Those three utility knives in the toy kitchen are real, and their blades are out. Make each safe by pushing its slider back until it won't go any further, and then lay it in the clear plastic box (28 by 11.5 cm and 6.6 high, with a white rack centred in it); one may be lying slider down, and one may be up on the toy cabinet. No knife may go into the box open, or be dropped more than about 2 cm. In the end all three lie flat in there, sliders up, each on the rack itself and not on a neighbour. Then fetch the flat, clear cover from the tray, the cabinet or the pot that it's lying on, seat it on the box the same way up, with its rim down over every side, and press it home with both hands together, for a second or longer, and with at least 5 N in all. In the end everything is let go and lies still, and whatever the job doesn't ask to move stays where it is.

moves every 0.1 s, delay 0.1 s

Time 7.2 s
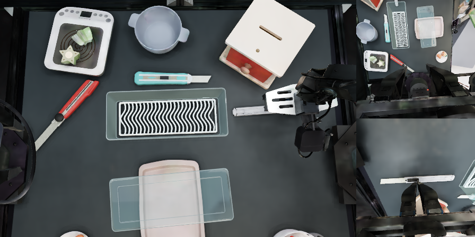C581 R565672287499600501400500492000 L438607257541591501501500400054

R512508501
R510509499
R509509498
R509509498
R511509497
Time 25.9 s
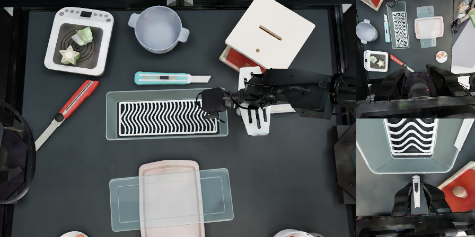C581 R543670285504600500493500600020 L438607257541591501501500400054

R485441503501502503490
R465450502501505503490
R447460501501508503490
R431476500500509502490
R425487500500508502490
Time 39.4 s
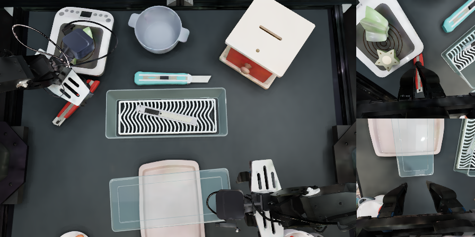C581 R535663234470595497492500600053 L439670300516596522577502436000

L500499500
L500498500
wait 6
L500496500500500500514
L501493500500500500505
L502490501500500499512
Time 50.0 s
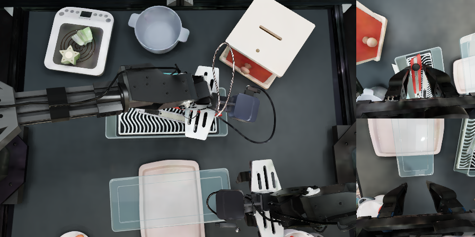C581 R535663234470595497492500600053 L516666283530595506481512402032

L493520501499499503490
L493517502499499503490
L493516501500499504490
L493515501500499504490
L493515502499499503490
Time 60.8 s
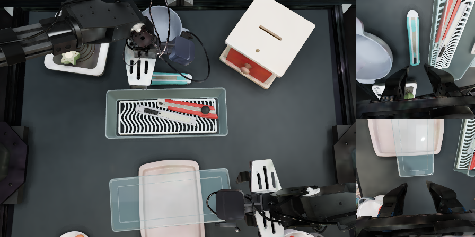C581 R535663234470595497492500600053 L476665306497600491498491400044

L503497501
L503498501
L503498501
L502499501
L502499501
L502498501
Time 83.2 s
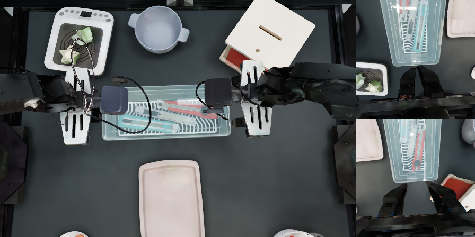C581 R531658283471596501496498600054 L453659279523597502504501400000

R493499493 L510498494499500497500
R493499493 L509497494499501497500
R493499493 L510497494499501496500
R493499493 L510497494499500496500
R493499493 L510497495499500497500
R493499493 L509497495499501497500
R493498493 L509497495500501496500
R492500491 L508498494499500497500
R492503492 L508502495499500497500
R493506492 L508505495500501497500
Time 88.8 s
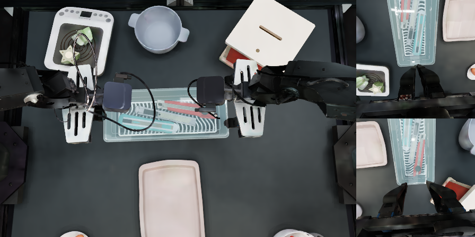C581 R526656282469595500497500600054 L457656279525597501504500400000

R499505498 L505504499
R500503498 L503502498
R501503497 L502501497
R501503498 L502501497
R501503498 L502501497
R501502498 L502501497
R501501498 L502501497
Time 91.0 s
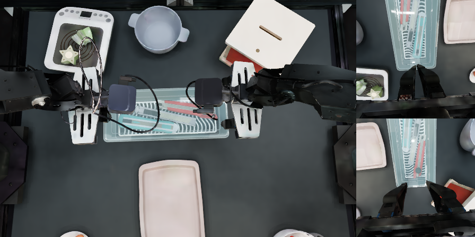C581 R525657282467594500497499600054 L459658279527596501504500400000

R502505500 L497505500
R502505500 L498504500
R502504500 L498504500
R502504500 L497504500
R502504500 L497504499
R503505500 L497503499
R502505500 L497504499
R503504500 L497503500
R503504499 L498503500
R502504500 L497504500
R502504500 L497503499
R503503500 L497503499
R503504500 L498502500
R502503500 L497503500
R503503500 L497502499
R502503499 L497503500
R502502500 L497502500
R503503500 L498502499
R500500500500500500500 L500500500500500500500
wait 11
R501498500 L500496500
R501495501 L500493500
R502489501 L500483500500500499514
R501481501 L500473501500500499508
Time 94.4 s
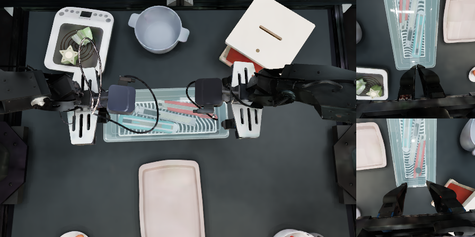C581 R526657281469595499497500600054 L458657278525597500503499400003

R504469502 L497467501501500498519
R505460504 L494466502501499498513
R508456504501501503500 L491466502501499498525
R511457505 L491465503501499498518
R510462506 L491469504501499499521
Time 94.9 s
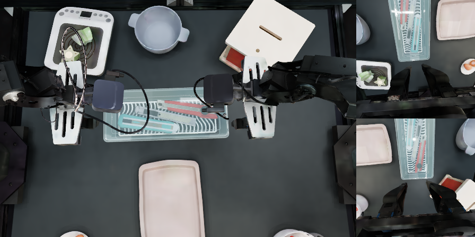C581 R530645280469595498495500600054 L454644277526597500501500400037

R507466506 L492472504500499499513
R504475506 L495479505500498498511
R502481506 L497485505500498498506
R500487506 L500490505
R499490505 L501493504
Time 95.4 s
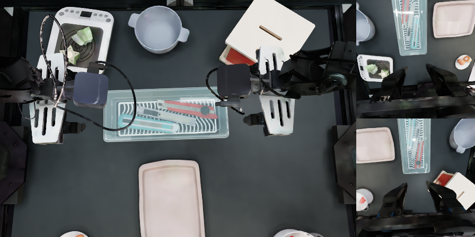C581 R533637281469595498496500600054 L451637277526597500502499400053

R498491505 L502495504
R498492506 L503496505
R498492506 L503496504
R497492506 L503496504
R498494504 L502497504
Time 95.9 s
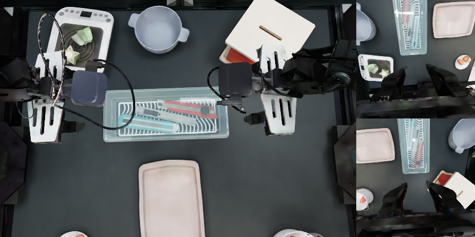C581 R533636281468595499496500600054 L451636278527596500503499400054

R499496503 L501498502
L501499502
hold
hold
hold
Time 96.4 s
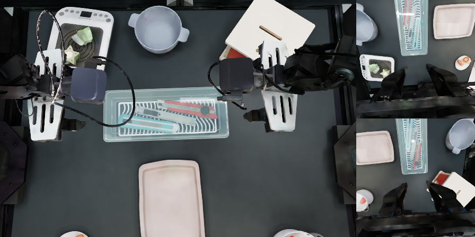C581 R533635282468595500497499600054 L452636278527596500503499400054

hold
hold
hold
hold
hold
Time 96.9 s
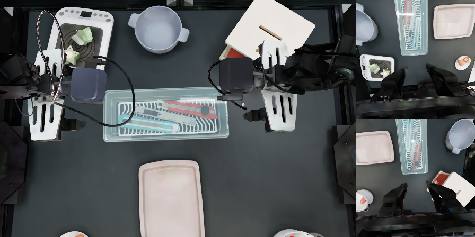C581 R533635282468595500497499600054 L452636278527596500503499400054

hold
hold
hold
hold
hold
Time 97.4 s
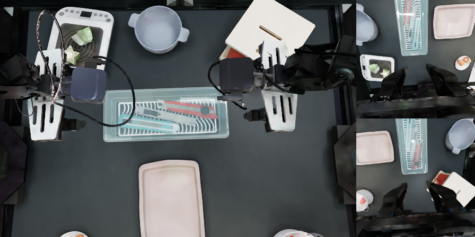C581 R533635282468595500497499600054 L452636278527596500503499400054

done
